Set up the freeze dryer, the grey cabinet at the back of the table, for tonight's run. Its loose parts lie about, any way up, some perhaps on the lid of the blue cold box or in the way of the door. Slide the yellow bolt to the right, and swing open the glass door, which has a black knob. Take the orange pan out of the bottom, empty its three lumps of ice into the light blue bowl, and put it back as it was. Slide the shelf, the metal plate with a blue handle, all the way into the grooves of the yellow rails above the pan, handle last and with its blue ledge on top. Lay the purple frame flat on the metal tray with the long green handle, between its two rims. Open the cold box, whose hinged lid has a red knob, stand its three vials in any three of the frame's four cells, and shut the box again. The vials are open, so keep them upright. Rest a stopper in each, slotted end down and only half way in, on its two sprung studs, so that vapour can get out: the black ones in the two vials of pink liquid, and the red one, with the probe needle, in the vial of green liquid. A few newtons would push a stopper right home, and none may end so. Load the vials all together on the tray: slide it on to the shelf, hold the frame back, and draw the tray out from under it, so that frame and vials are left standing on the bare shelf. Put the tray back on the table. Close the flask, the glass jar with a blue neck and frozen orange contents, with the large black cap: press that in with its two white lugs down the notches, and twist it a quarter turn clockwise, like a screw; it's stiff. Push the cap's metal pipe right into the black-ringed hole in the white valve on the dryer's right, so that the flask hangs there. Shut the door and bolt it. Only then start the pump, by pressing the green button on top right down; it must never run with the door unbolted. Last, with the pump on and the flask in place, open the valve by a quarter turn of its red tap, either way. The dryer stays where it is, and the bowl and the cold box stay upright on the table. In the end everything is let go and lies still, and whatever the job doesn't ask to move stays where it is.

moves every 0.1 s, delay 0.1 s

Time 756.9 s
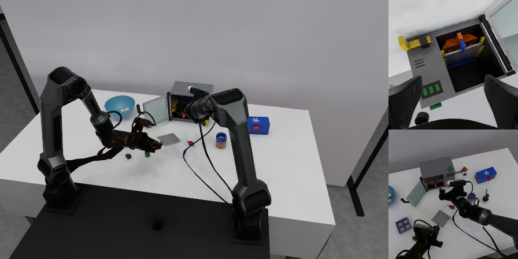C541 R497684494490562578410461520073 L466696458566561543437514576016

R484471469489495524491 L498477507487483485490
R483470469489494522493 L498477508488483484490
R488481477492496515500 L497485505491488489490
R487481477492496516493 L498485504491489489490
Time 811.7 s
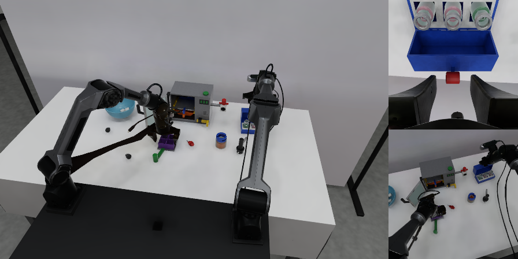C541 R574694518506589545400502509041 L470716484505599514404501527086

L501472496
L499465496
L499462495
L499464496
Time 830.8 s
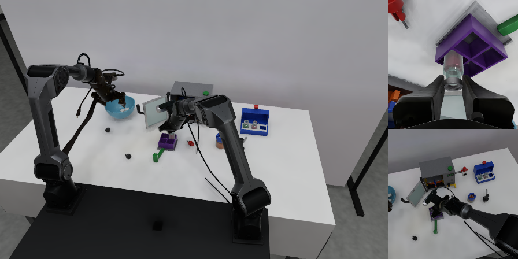C541 R476709489477586545412501452021 L413684510512590542403502525086

R499513498
R499513498
R499511498
R498510497
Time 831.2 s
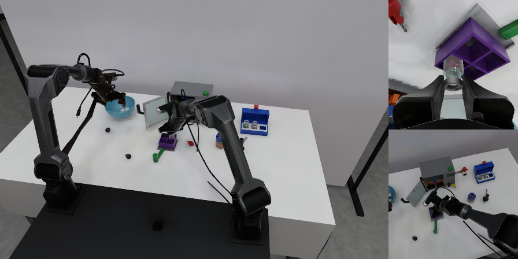C541 R476711489477587545412502452021 L413684510512590542403502525086

R499508497499499499514
R498507497499499499506
R499507497
R499507497
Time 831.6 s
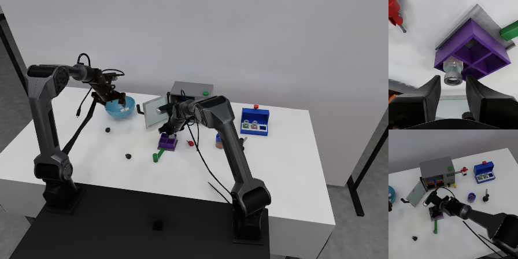C541 R476712489477586545412502452028 L413684510512590542403502525086

R500507498
R500505498
R500502499
hold
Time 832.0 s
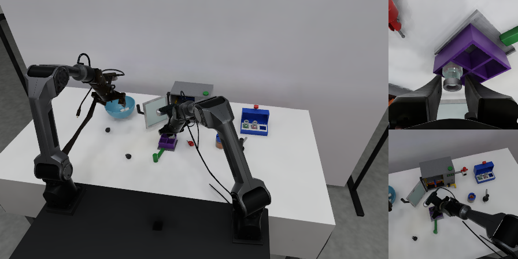C541 R476713489478587544412502452028 L413684510512590542403502525086

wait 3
R500488500
R500476500
R512466502503502498500
R524459505508503496500
R537466508511504495500
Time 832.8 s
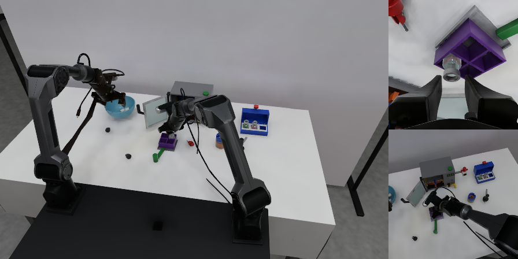C541 R477706489479586546413505451028 L413684510512590542403502525086

R546476510512504496500
R548483512513504497500
R536487511510504498500
R534485511510503500505
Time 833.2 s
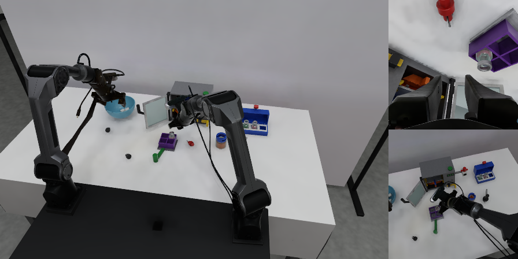C541 R491701491485581556412515455028 L413684510512590542403502525086

R536483511511502501505
R543482511513502501500
R534485510510502501500
R533485510510502501500
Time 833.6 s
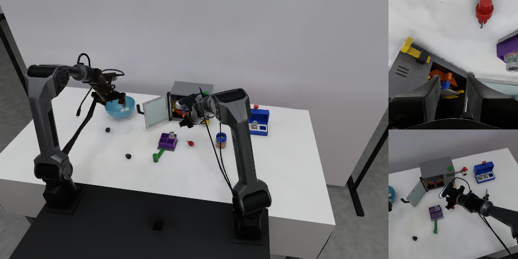C541 R503698493486575564411518459032 L413684510512590542403502525086

R536484510511502500500
R542482511513502500500
R534485509510501500500
R534487508510501501500
